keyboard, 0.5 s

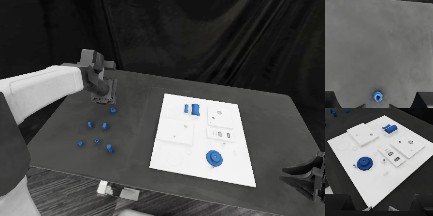R 390 432 95, -55 59 59, 74 2 67, 30. L -207 477 385, 3 85 53, 100 0 -6, 40. Camera 548, 4 79 61, 100 -5 0

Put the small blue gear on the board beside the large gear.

L> d1 f39 w10 k2
